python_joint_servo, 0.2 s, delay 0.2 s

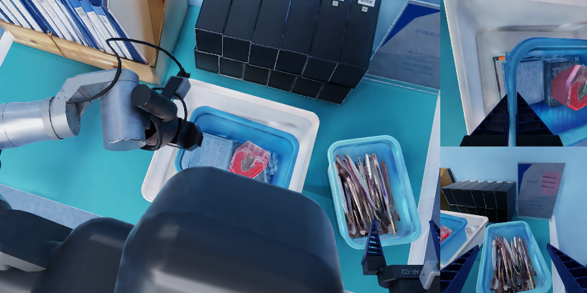R joints 63 -45 -12 -137 6 -17 -46, 247 -310 225, 93 28 -24, 28 -96 -2, 103. L joints -37 60 -43 -126 58 73 24, 317 121 112, 22 -30 -93, -3 -95 30, 10. Camera 67 -18 1032, 27 8 -96, 28 -96 0
right.servo_j([1.108, -0.777, -0.207, -2.397, 0.098, -0.290, -0.800])
right.gripper.move(0.103)
left.servo_j([-0.653, 1.041, -0.757, -2.202, 1.012, 1.281, 0.426])
left.gripper.move(0.010)

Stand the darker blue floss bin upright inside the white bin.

left.servo_j([-0.585, 0.984, -0.763, -2.141, 0.946, 1.258, 0.479])
left.gripper.move(0.000)
